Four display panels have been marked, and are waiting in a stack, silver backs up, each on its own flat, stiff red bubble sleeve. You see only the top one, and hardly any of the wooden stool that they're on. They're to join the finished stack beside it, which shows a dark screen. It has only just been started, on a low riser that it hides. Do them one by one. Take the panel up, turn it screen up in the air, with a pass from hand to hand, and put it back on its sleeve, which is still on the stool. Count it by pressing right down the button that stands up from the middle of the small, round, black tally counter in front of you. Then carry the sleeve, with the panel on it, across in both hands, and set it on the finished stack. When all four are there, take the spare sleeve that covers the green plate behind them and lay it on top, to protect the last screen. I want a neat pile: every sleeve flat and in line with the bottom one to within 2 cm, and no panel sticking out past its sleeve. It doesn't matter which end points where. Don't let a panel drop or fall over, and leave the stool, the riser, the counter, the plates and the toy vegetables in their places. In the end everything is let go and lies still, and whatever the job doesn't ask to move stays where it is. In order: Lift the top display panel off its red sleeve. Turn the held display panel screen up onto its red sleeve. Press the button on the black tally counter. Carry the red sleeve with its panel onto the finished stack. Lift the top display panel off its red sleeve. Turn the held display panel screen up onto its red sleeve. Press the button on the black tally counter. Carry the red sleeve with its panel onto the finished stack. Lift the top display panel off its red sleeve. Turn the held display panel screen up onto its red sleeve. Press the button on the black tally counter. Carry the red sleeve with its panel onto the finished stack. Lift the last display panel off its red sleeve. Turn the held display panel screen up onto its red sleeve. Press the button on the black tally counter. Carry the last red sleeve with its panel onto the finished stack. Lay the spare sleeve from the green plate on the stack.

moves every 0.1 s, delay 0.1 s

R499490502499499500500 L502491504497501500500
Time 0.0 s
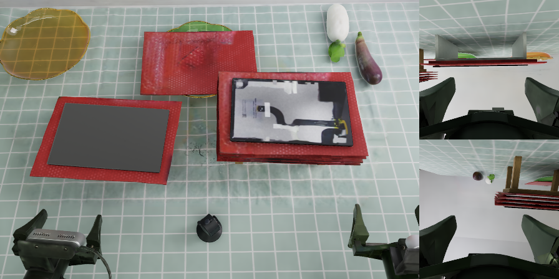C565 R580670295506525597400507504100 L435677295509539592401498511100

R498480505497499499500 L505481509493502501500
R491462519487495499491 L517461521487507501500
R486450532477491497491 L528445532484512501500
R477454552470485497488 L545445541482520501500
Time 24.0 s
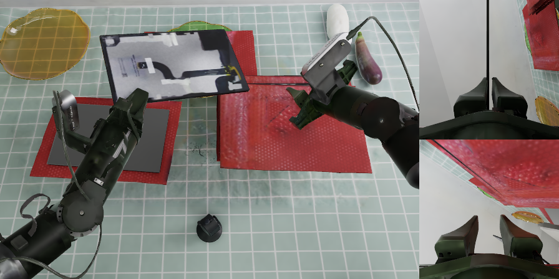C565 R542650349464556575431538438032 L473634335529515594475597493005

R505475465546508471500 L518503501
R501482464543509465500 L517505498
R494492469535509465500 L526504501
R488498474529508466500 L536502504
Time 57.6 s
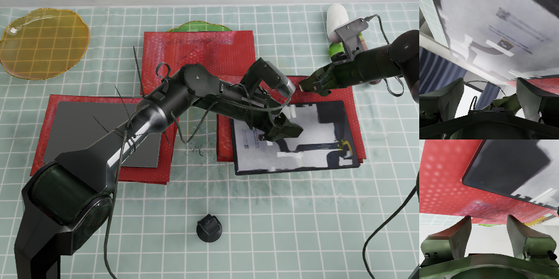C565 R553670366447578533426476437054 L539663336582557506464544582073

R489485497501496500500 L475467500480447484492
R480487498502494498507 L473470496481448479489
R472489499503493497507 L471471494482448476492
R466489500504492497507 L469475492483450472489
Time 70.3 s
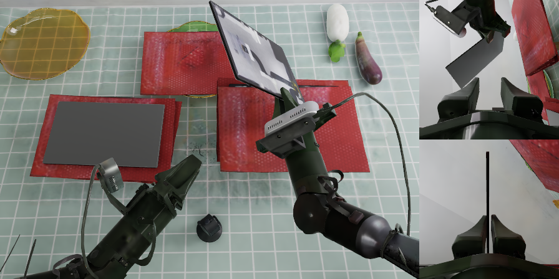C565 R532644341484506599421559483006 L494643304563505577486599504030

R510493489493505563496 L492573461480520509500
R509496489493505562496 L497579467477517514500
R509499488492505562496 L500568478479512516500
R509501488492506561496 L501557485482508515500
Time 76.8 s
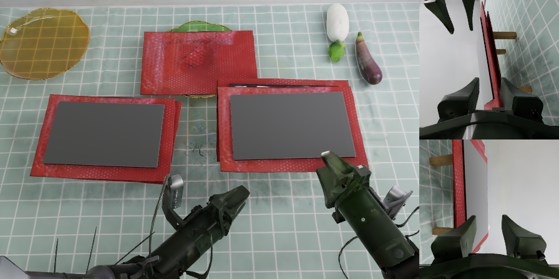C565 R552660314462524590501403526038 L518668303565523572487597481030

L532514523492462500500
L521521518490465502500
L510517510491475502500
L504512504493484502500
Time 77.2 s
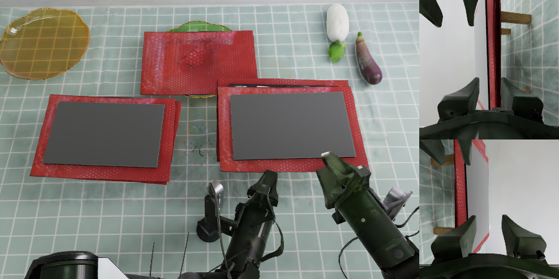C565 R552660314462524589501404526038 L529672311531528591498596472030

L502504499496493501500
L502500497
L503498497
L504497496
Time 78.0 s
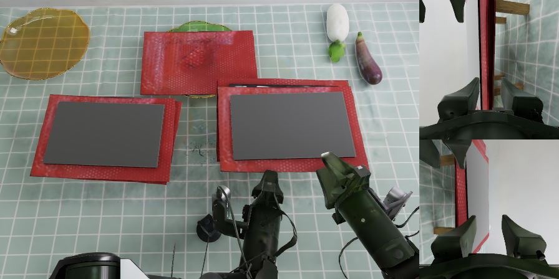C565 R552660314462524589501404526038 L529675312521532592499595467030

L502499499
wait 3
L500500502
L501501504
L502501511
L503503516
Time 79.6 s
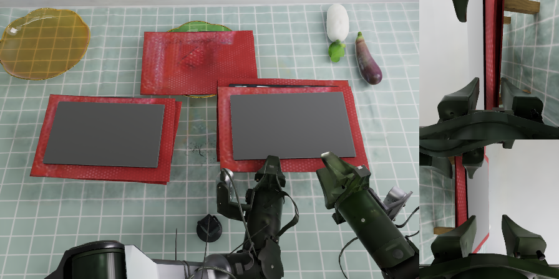C565 R552660314462524589501404526038 L531675320521532592499594467029

L501466504505501500494
L500463505505500499500
L498468505504500498500
L498473505504499498500
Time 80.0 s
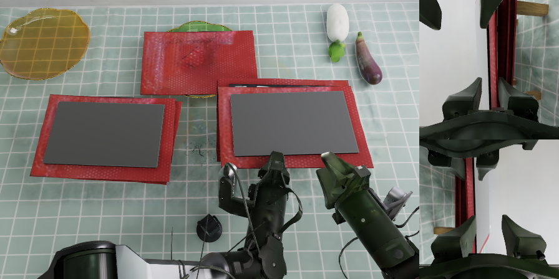C565 R552660314462524589501404526038 L532668320523530593497595470023

R500499501 L497481504503499498477
L497486504502499498477
R498500505 L497487504502499498491
R497500509 L497489504
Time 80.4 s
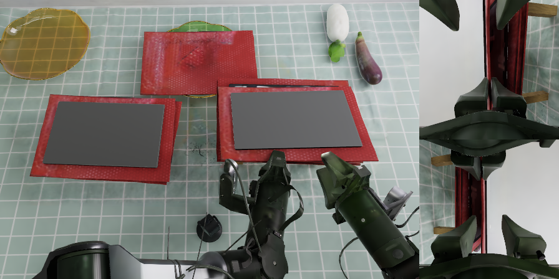C565 R552660314462524589500403526038 L532665320523528593497596472004

R494501516 L497490504
R492500521 L497488504
R492498520 L497489503
R494497516 L498491503
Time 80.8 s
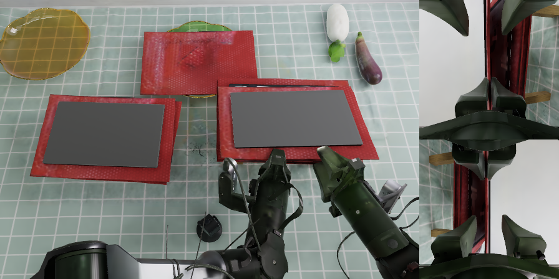C565 R551662318463525589500404527038 L532664321523528593498596472003

R496498510500501501462 L498493502
R497498506500501501462 L498494502
R498498504500501500477 L499495501
R499497503 L499497501
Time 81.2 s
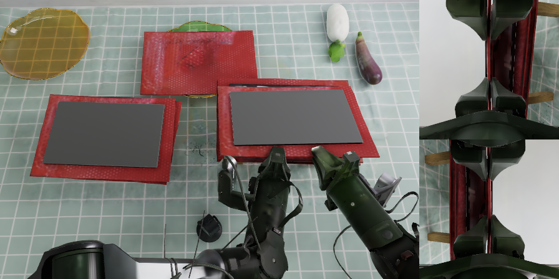C565 R550662321463525589500404527004 L532662321523527594499596472003

R499498503 L499497500
R499498503 L500497500
R499498503 L500498500
R499498502
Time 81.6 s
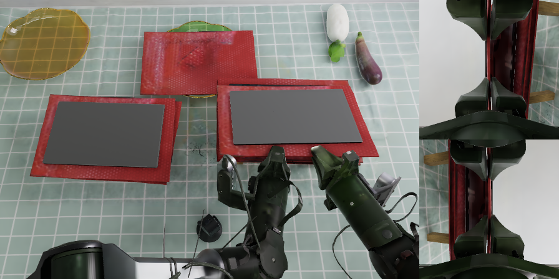C565 R549662321463525590500404527003 L531662322522527594498596473003

R500498502
R500496501 L500496500
R500494501 L500494500
R500489502 L500488501
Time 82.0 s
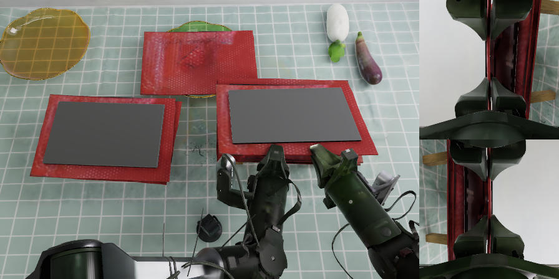C565 R549661322463525589500404527003 L531662322522527594499596472003

R500484501500499501498 L501484501
R501484501 L502484500
R502487500 L502487500
R501492499 L502492499
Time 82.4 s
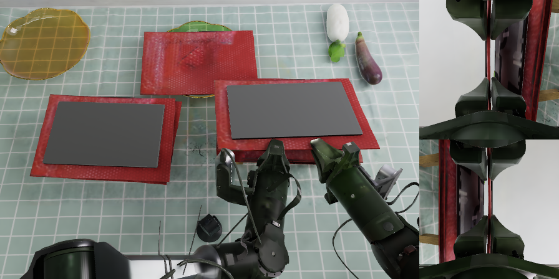C565 R549657322462526589500404528003 L530658323521527594499596472003

R502495499 L503495499
R502497499 L503497499
R502498499 L503498499
R502498499 L503498499
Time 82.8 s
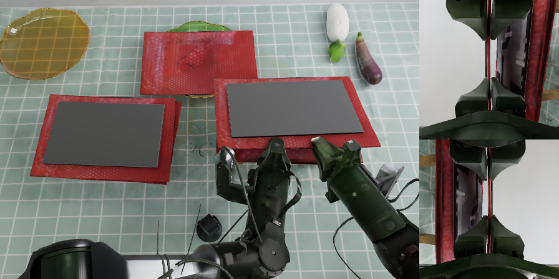C565 R548656323462526589500404528003 L530657323521527594499596472003

R502498499 L503498499
R501499499 L502499499
L502499499
hold
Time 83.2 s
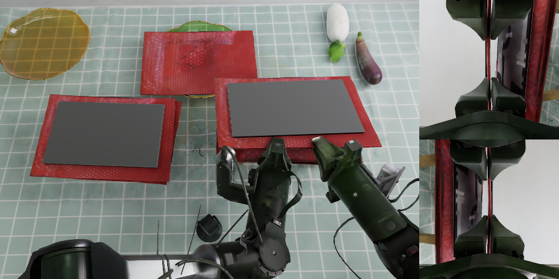C565 R549656322462525589500404527003 L531656323521527594499596473003

hold
R498499500 L499499500
R497498500 L497498500
R489495501501501500498 L489496501
R482493503 L482494502
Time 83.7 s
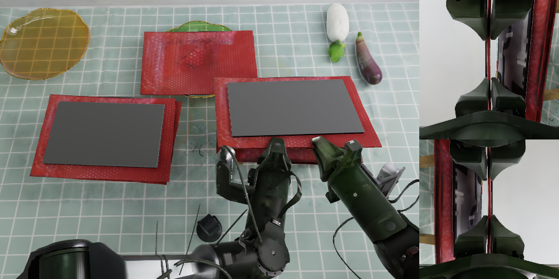C565 R548655322462525589500404527003 L530656323521527594499596473003

R470491505502502499498 L469493504501501499497
R461491507502502499498 L460494505502501499497
R446491507503503499498 L445496507
R436494508503503499498 L436497508503501499497
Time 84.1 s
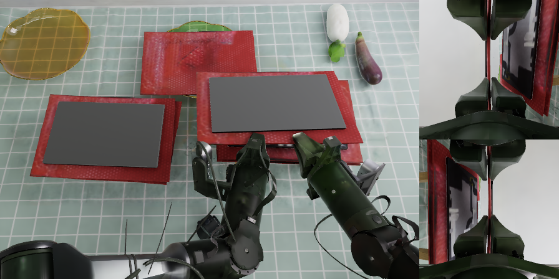C565 R537652323462523589501403526003 L519652324522526594498597474003

R424498508503504499498 L424500509504502499497
R416500508504504499498 L416504509504502499497
R408506507504504499498 L409509508504502499497
R405510506504503500498 L405512507504502500497
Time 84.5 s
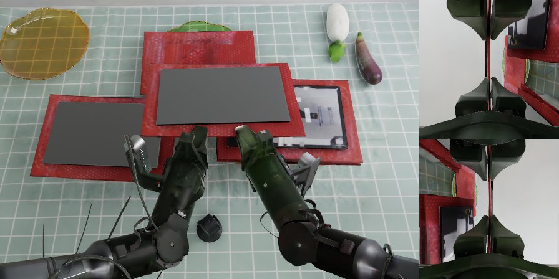C565 R510651326463521591500403522003 L492651327523522595499598478003

R406515504504503500498 L407516506504501500497
R410518502504503500498 L417516505504501500497
R443513500503503500498 L443513502503501499497
R450515498503502499498 L454513500503502499497
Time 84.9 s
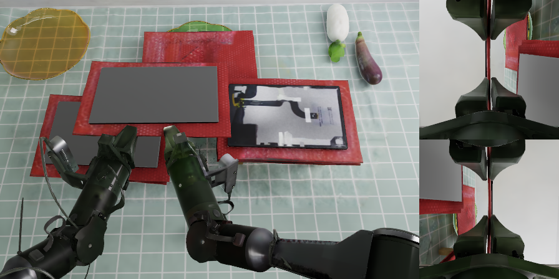C565 R480656329465517592501402519003 L462656330524518595498598481003

R470510497 L470509500502502498497
R459513497 L463512499502502498497
R472509497 L473508499502502498497
R468511496503501498498 L470512498502502497497
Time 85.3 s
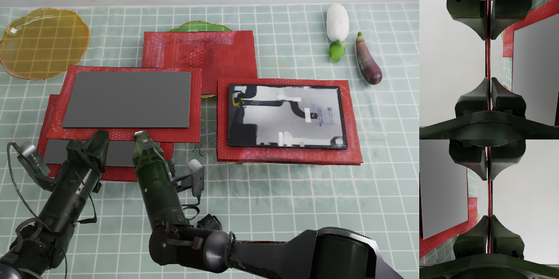C565 R466661329466516593502402518003 L448660329525518595497598482003

R467516495503502498498 L468516498502502498497
R469515495503501498498 L471516498502502497497
R477513496502501498498 L479513497502502497497
R488507496502501498498 L489507498502501496528
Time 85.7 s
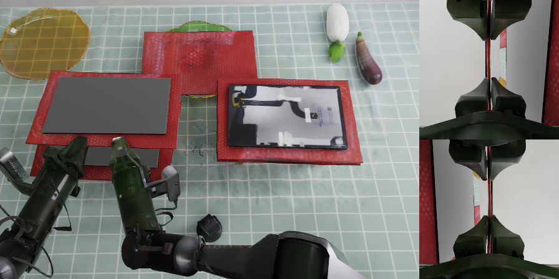C565 R456666328466515593503401517003 L438665329526517595496599484003

R493503496502500498498 L495502499502500496528
R497500497502500498498 L498502499501499497519
R498495497503500498498 L496506498498498497500
R498494497503500498498 L495506491498494497500
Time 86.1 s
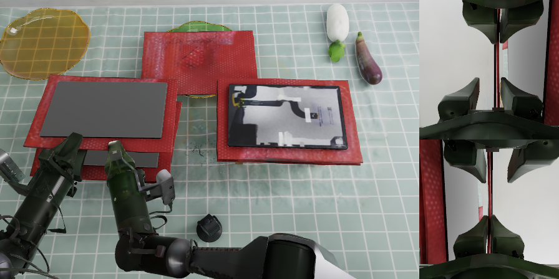C565 R454668328467516593502402517003 L437665329528513595496599487030

R498494497503500498498 L495505484497491497500
R499494498503500499498 L493504481497489497500
R500495498503500499498 L492505482497489497500
R500495499 L492506488497491496500
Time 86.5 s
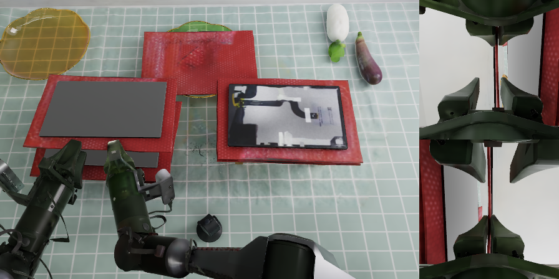C565 R454668328467515593502401517003 L437664324523513596495599488030

R500496499 L493507493497493495500
R500496499 L494507497497495496500
R499497499 L494507498497496496500
R499498499 L494507499497497497500
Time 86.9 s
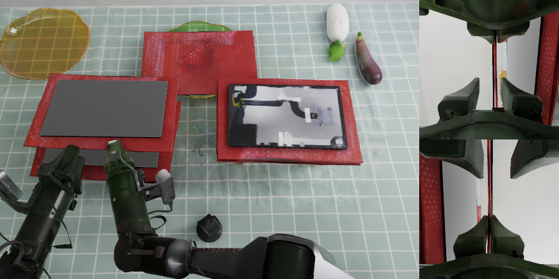C565 R454667327468514594501401516003 L437664322519513597496599487030

L494507499497497496500
L495506499498497497500
L497506500498498497500
L498504500
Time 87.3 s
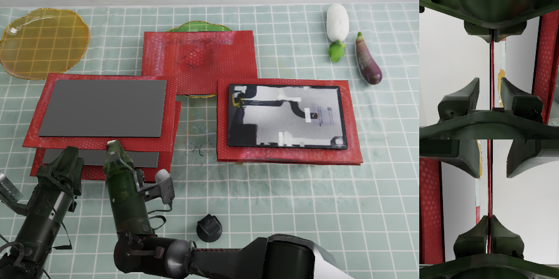C565 R454667327467514594501401515003 L436665321518514597498599486030

L499502501
hold
hold
hold
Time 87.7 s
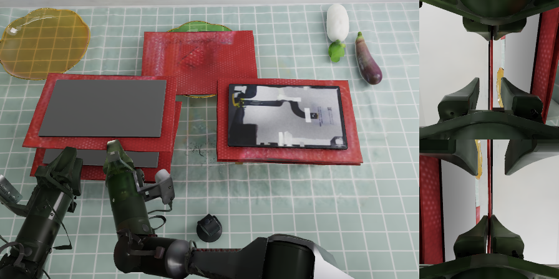C565 R454667327467514594501401515003 L435665321517514598499599486030

hold
hold
R500500499 L500491500501499501500
R500500498 L500484501501498501500
R499501490498502500498 L498471504501494500500
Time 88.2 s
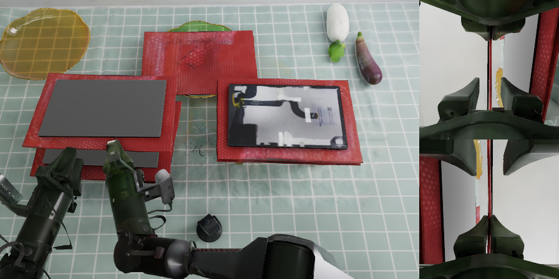C565 R454667327467514594501401515003 L435665321517515597499599485030

R497503483497503500498 L496457508502492499500
R497509479496504500498 L495459508502491499500
R497515479495504499498 L494467506502492499500
R498519487496503499498 L496480503501495500500
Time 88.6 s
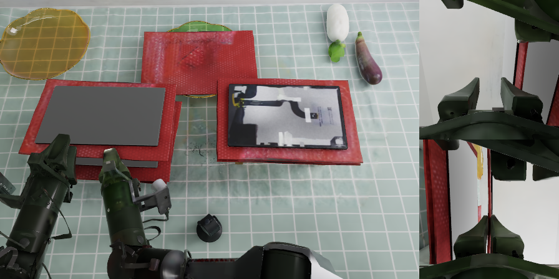C565 R452668322469515594501401516003 L435655324509514599500599486030

R500519494496503499498 L498488501
R500515499496501501525 L500491500
R501509502495500502525 L501492500
R501509502489496504517 L501491500
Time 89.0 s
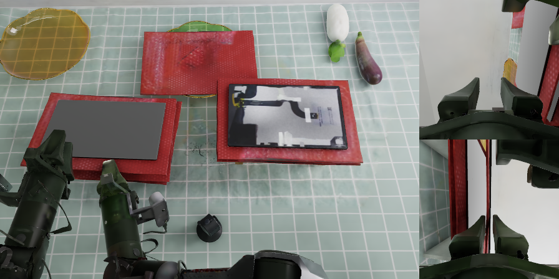C565 R451672318471517594500402518018 L434653324506515599501599485030

R500513502482492505500 L501491500
R499518502476489506500 L501493500
R499522502474487507500 L501496500
R499521499478490505500 L501498500
